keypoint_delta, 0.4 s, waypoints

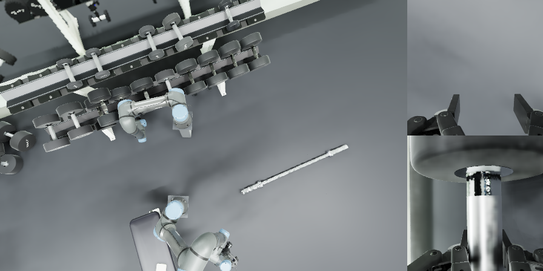R -749 2215 742, -11 63 76, 27 76 -59, 33. L 176 1885 -501, 10 98 14, -60 17 -78, 62. Camera 2266, 0 98 21, 100 0 0

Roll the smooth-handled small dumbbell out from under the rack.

R502496499510527480492476519 L500500500503499504497501497
